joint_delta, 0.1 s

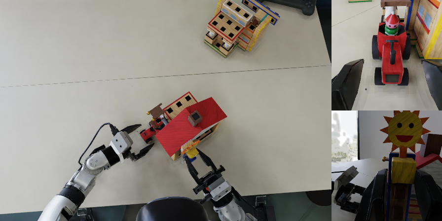R joints 24 -46 31 -45 9 -21 -16, 198 -65 185, 82 50 26, 50 -86 9, 29. L joints -23 54 -46 5 -46 -13 -26, 294 59 36, 50 -83 -25, -86 -52 0, 67. Camera 69 12 950, 31 -2 -95, -8 -100 0

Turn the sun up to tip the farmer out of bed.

R498497501503527489506507 L500500500500500500500501
